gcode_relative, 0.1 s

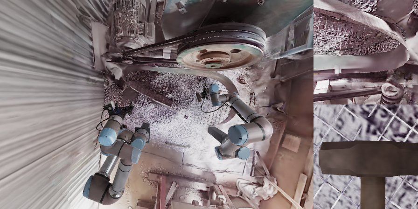R 462 -206 359, -22 -9 -97, 91 35 -24, 28. L 374 516 926, 49 2 -87, 0 100 2, 88. Camera 452 265 1723, -9 4 -99, 7 -100 -5

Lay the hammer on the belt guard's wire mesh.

T1 G91 G1 X-0.9 Y-0.4 Z-4.3 A0.0 B0.0 C0.0 S0.0
